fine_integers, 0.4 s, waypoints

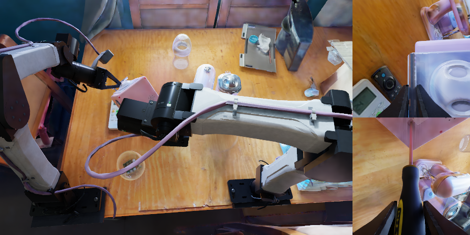R 167 -40 214, 49 -13 -86, 86 -7 50, 27. L 366 154 131, 5 -80 -59, -56 -52 65, 7. Camera -78 -3 716, 46 -6 -89, -6 -100 4
16716,-3982,21423,19814,17870,3941,2666,36632,15426,13090,21430,-6198,3871,741

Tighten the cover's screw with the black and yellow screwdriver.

17141,-3608,21423,24414,15372,3641,0,36729,15476,13044,21298,-6117,3844,0
